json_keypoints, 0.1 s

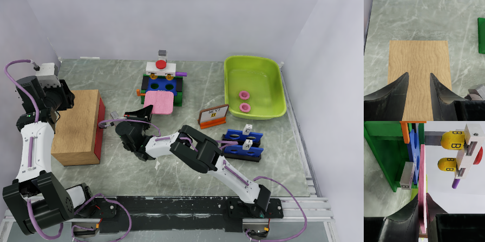R 386 100 97, 99 -11 -7, 7 1 100, 6. L 353 384 218, 89 -1 -46, 4 -99 9, 31. Camera -178 0 946, 51 -3 -86, -1 -100 4
{"right": {"points": [267.4, 113.3, 104.9, 385.5, 100.3, 83.6, 387.3, 100.5, 109.5]}, "left": {"points": [246.3, 385.2, 273.4, 353.8, 359.0, 220.6, 351.8, 409.6, 215.8]}}

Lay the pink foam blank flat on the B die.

{"right": {"points": [274.6, 117.0, 100.7, 392.9, 103.0, 82.7, 394.2, 103.0, 102.7]}, "left": {"points": [246.1, 385.2, 273.4, 353.7, 359.4, 220.6, 351.7, 409.2, 215.9]}}
